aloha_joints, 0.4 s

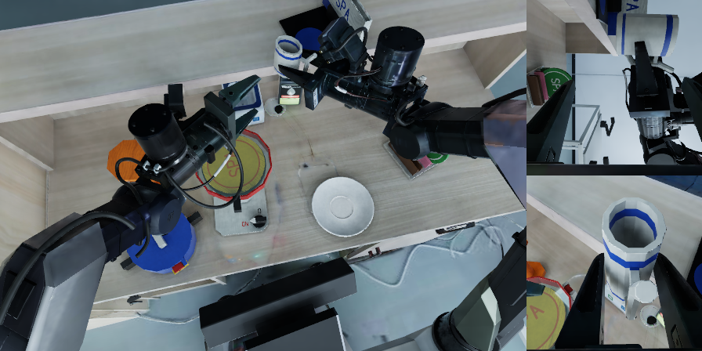R joints 15 99 -61 -39 19 -12, 488 -167 328, 80 56 -19, 57 -82 1, 34. L joints -41 122 -87 -38 -20 -76, 447 -84 315, 49 -87 -7, 1 -8 100, 82. Camera 140 0 792, 34 -12 -93, -32 -95 0
[-0.718, 2.127, -1.520, -0.670, -0.343, -1.321, 0.78, 0.256, 1.722, -1.066, -0.680, 0.329, -0.203, 0.32]

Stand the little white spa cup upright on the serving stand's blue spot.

[-0.678, 1.996, -1.389, -0.437, -0.309, -1.191, 0.70, 0.255, 1.749, -1.090, -0.737, 0.056, -0.141, 0.22]
